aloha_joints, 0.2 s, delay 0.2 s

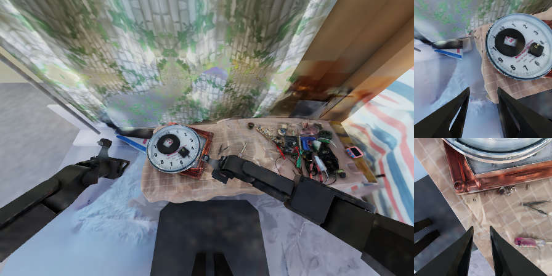R joints -16 22 63 -90 -23 6 62, 395 -32 76, 14 25 -96, 89 -45 1, 29. L joints -20 -55 -15 105 49 11 -34, 411 376 170, 55 -11 -83, -19 -98 1, 51. Torso joints 123. Base. Camera 217 24 700, 51 -1 -86, 0 -100 1
[-0.348, -0.956, -0.256, 1.834, 0.863, 0.188, -0.593, 0.51, -0.283, 0.387, 1.092, -1.565, -0.403, 0.103, 1.083, 0.29, 0.123, 0.000, 0.000, 0.000]

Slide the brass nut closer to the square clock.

[-0.348, -0.956, -0.256, 1.834, 0.863, 0.188, -0.593, 0.52, -0.152, 0.535, 0.974, -1.788, -0.424, -0.017, 1.045, 0.36, 0.123, 0.000, 0.000, 0.000]
